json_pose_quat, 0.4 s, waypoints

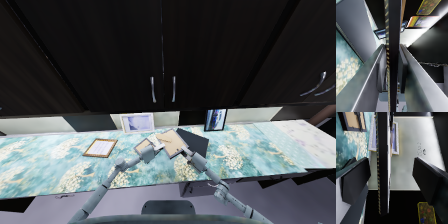R 483 -110 180, 71 70 0, 0 0 100, 63. L 527 40 167, 53 -85 -1, 1 -1 100, 14. Base. Camera 119 0 858, 77 0 -64, 0 -100 0
{"right": {"position": [0.483, -0.110, 0.180], "rotation": [0.271, 0.273, 0.653, 0.652], "gripper": 0.063}, "left": {"position": [0.527, 0.040, 0.167], "rotation": [0.678, 0.683, 0.195, 0.191], "gripper": 0.014}, "base": [0.000, 0.000, 0.000]}

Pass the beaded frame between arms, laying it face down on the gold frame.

{"right": {"position": [0.475, -0.120, 0.183], "rotation": [0.273, 0.272, 0.653, 0.652], "gripper": 0.080}, "left": {"rotation": [0.679, 0.682, 0.195, 0.191], "gripper": 0.000}}
